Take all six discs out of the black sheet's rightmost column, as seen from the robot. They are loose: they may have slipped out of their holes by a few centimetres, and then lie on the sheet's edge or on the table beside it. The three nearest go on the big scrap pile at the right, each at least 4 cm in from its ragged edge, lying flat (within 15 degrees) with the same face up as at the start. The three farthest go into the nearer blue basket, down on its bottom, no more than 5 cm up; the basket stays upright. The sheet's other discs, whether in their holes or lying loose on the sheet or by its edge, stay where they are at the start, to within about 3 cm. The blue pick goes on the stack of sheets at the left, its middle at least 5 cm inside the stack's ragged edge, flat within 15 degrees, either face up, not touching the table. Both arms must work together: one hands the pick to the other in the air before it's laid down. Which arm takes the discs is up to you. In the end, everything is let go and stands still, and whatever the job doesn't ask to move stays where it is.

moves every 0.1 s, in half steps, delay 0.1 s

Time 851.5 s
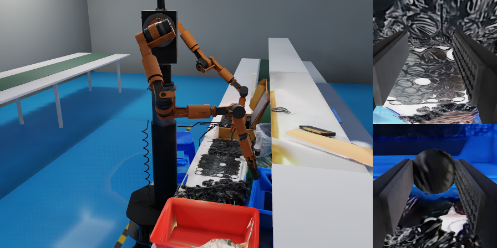C520 R581678577535593489471499404034e477597571 L579706736481587454592499462037e539585797 E500552

R500496494
hold
hold
hold
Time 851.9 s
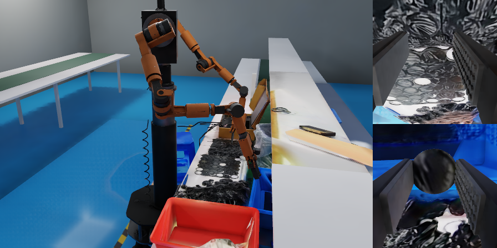C520 R580678577535593490472500404034e476596569 L579706736481587454592499462037e539585797 E500552

R506504500e502504502
R520516498502502498500e510510510
R536530494502502496500e518516520
R548544496504500494500e528522528
R556556496504502494500e536524536
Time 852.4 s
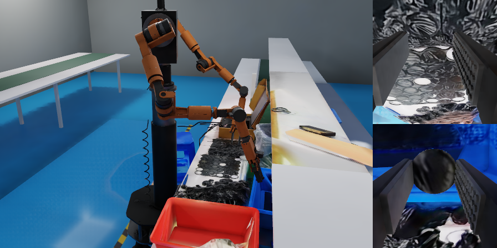C520 R587684575537592491471502404034e480599573 L579706736481587454592499462037e539585797 E500552

R560566496504502494500e544526544
R558572498502500494500e548526548
R552578500e552524552
R546578506500500496500e552520554
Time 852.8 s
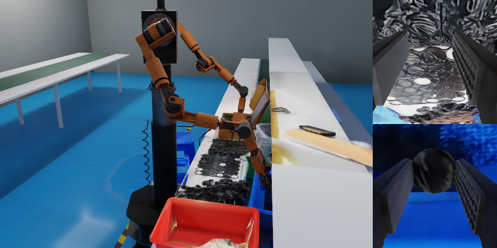C520 R598699574541591492471505404034e489604583 L579706736481587454592499461037e539585797 E500552

R536576508498500496500e550516552
R528572514496498498500e548514552
R520562514496498500500e544510548
R510552512496498502500e536506538
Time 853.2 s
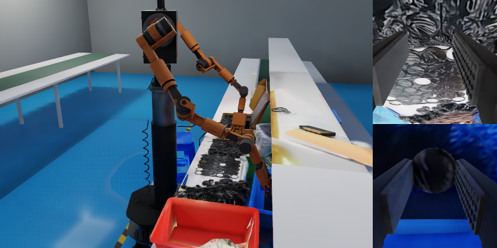C520 R604715576542590490472503404034e499606593 L579706736481587454592499461037e539585797 E500552

R508536512496498500500e526504528
R504520508e514502518
R502508504e506502506
hold
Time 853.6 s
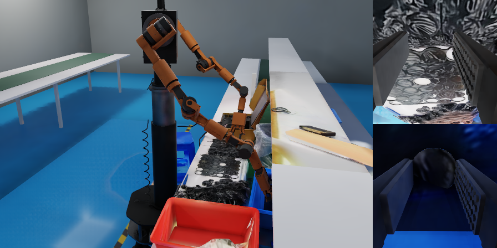C520 R605720578542590489473501404034e503607597 L579706736481587454592499462037e539585797 E500552

hold
hold
hold
R500500500500500502514
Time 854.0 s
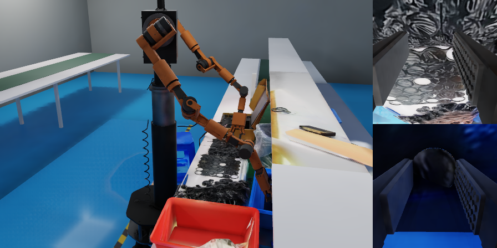C520 R605720578542590489473501404034e503607597 L579706736481587454592499461037e539585797 E500552

R500500500500500502511
R500500500500498500508
hold
hold
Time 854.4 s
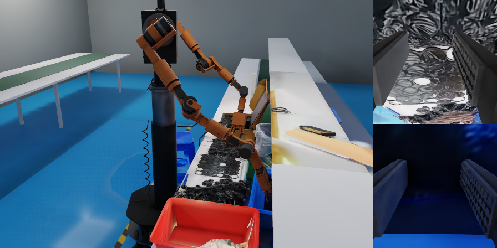C520 R606719578542590489474501404044e503607597 L579706736481587454592499461037e539585797 E500552

hold
R490480502
R480456506
R472452512
R462458516
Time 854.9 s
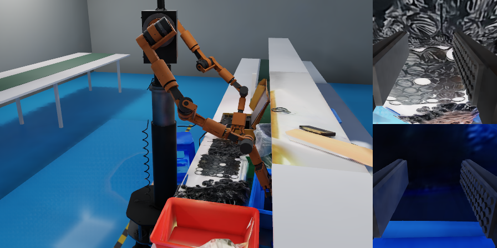C520 R603712581542590490474501404044e496608593 L579706736481587454592499462037e539585797 E500552

R466458520
R468458520
R460470522
R460480524
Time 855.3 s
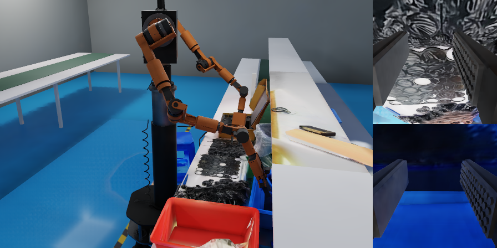C520 R595703586542590490474501404044e486608588 L579706736481587454592499462037e539585797 E500552

R464488520
R478492514
R482498510
R482500512
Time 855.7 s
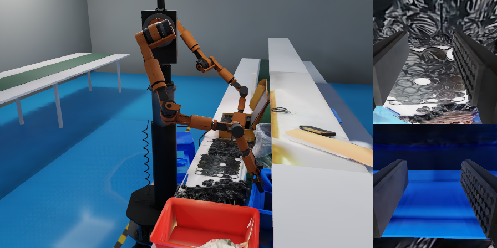C520 R590701589542590490474501403044e480609587 L579706736481587454592499462037e539585797 E500552

R482502510
R488502506
R490502506
R492500506
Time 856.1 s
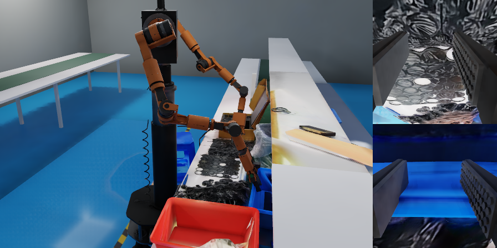C520 R587701591542590489474501404044e478609587 L579706736481587454592499462037e539585797 E500552

R492502506
R490502506
R490502506
R490502506
